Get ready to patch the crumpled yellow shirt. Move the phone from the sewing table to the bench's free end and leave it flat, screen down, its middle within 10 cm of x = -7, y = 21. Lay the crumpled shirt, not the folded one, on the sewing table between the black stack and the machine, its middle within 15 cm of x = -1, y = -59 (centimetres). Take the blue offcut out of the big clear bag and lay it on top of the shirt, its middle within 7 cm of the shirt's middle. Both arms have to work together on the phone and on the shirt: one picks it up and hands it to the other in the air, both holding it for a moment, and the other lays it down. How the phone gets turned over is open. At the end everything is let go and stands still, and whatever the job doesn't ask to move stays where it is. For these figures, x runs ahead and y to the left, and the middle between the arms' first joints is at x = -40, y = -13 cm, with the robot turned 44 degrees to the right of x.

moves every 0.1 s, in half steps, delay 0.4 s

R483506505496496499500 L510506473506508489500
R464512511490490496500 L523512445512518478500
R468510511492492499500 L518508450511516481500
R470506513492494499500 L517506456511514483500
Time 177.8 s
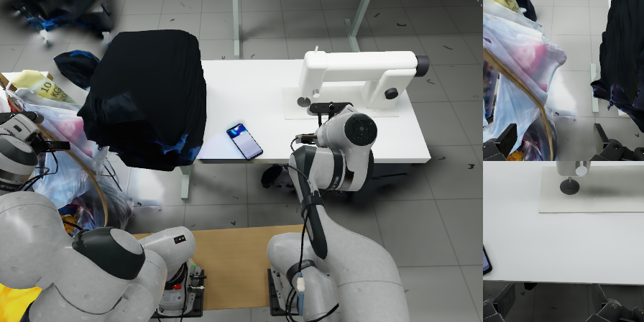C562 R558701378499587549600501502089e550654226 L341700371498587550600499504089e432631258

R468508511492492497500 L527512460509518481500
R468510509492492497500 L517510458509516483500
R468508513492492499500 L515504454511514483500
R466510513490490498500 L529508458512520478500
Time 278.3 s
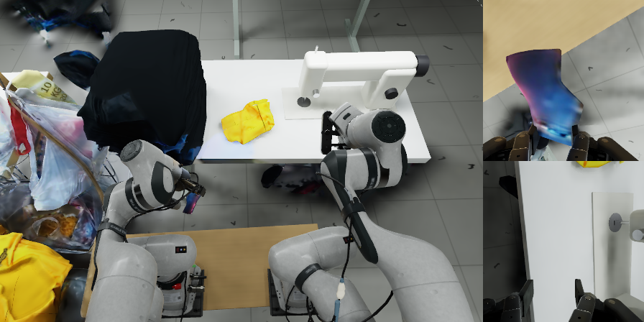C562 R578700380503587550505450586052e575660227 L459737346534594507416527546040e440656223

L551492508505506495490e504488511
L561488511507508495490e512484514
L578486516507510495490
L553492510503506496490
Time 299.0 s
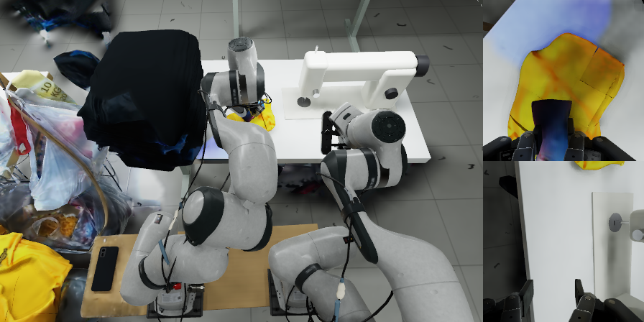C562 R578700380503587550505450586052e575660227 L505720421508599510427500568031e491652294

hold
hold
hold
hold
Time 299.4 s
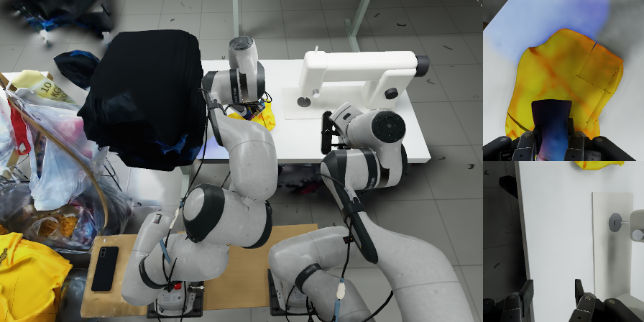C562 R578700380503587550505450586052e575660227 L506721422509599510428499569031e491652295

hold
hold
L502506502
L503512505
L503512507
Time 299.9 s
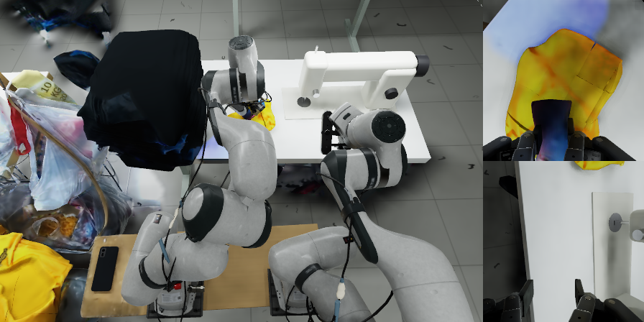C562 R578700380503587550505450586052e575660227 L505720422509599510428499569031e490652296

L501512508498500500490
L501514506
L501516504
L502516500
L502516500
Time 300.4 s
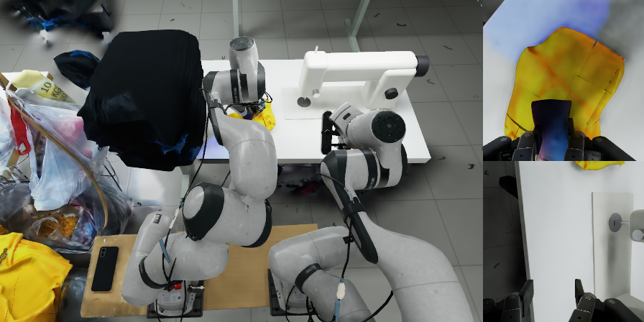C562 R578700380503587550505450586052e575660227 L506722423508599509428500569031e491652296

L500516500
L500500500
L500500500
hold
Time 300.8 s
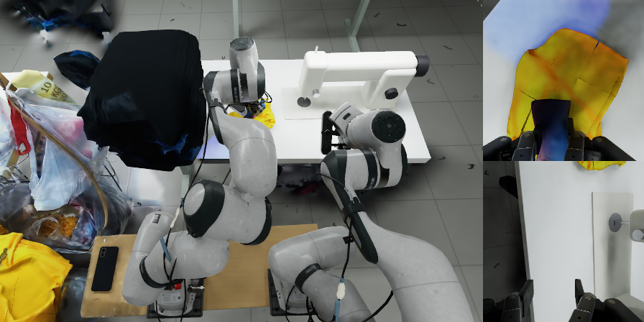C562 R578700380503587550505450586052e575660227 L506723423508599508428500569031e491652298

hold
hold
L498504500500500500514
L500502500500500500508
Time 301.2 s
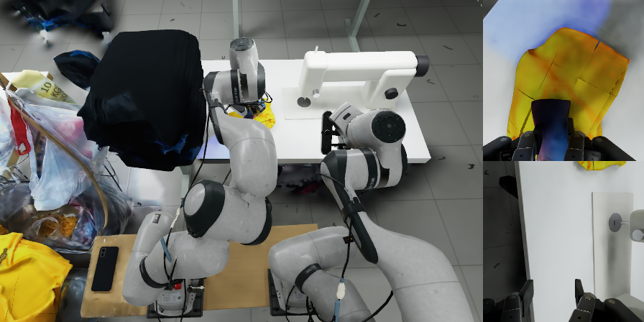C562 R578700380503587550505450586052e575660227 L506723423509599509428500569031e491653298

L500502500500500500508
hold
hold
hold
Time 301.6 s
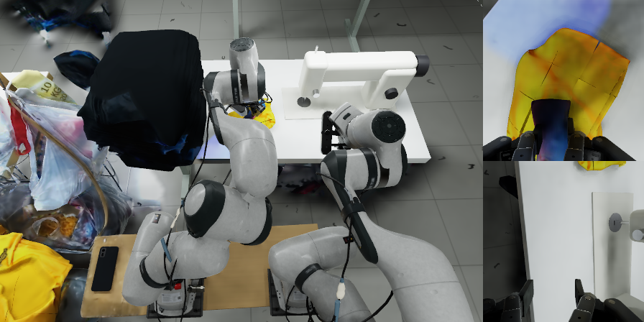C562 R578700380503587550505450586052e575660227 L506724423508599508428500569034e491653298

hold
hold
hold
hold
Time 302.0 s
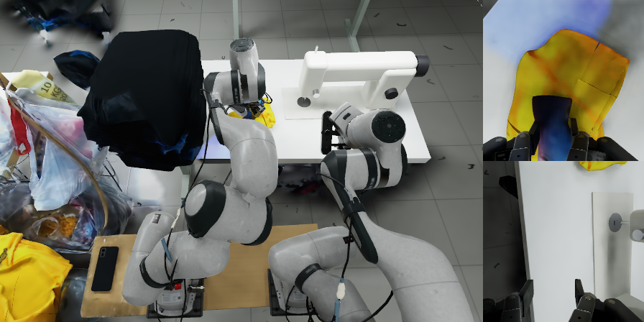C562 R578700380503587550505450586052e575660227 L506724423508599508428500569039e491653298

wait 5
L500500500500500500519
L500500500500500500519
L500500500500500500517
L500500500500500500507
hold
hold
hold
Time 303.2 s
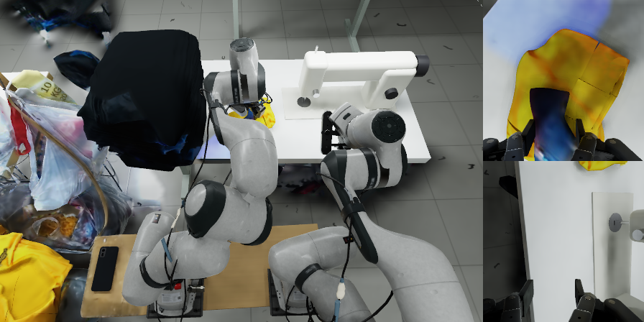C562 R578700380503587550505450586052e575660227 L506724423508599509428500569055e491653298

hold
hold
hold
hold
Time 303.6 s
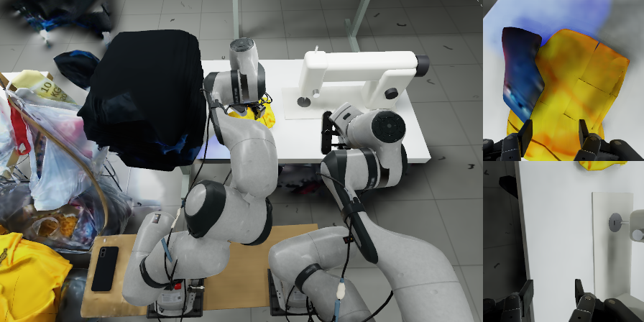C562 R578700380503587550505450586052e575660227 L506724423508599509428500569058e491653298

hold
hold
hold
hold
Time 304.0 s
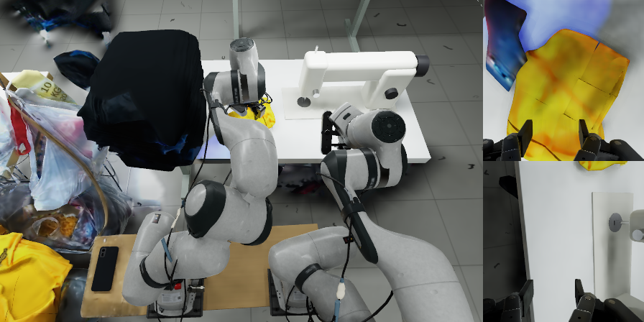C562 R578700380503587550505450586052e575660227 L506724423508599509428500569058e491653298

L492494470498506502500
L485488443495512505500
L485488443495510505500
L486494445497510506500
L481502442497514506500
L484500449497510506500
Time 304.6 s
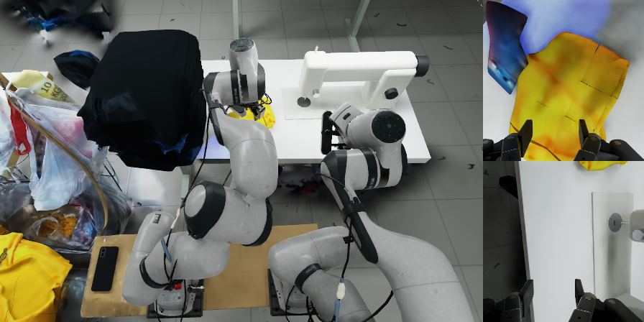C562 R578700380503587550505450586052e575660227 L505723420508599507430500571058e491652296

L488504450497508504500
L487510453497508506500
L484512449497508504500
L493506469
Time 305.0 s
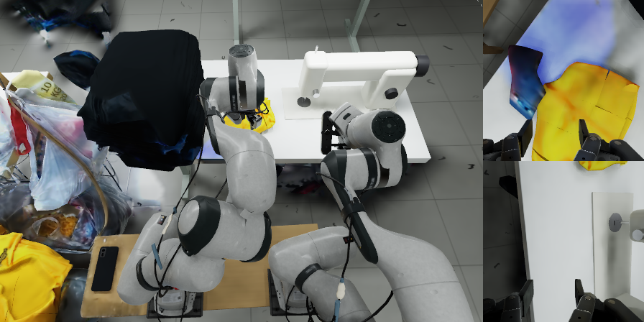C562 R578700380503587550505450586052e575660227 L502722409505600504436500577058e489650287

L491508478500504502500
L491508482499504504500
L492508476
L495506477500504502500
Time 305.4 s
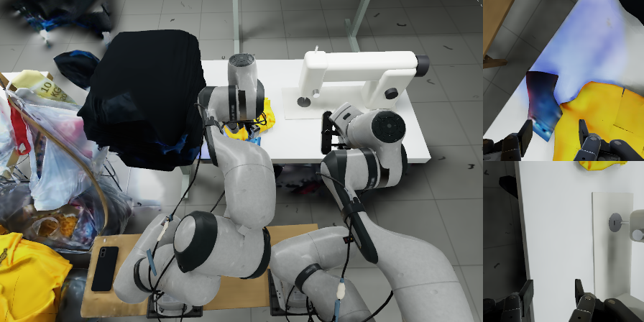C562 R578700380503587550505450586052e575660227 L501723399503600501441500580058e489649279

L493506483
L492506487500502502500
L496504487
L496504485500502502500
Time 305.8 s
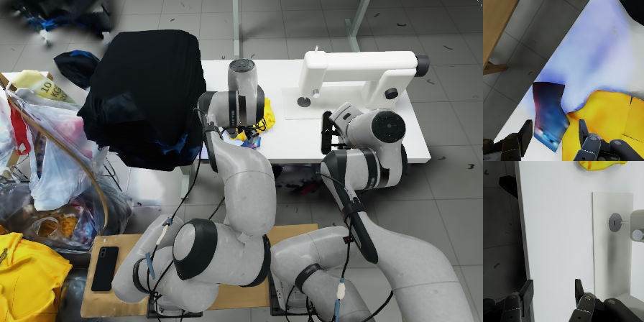C562 R578700380503587550505450586052e575660227 L500725395501600501443500582058e489650275

L494504485
L495502491
hold
hold
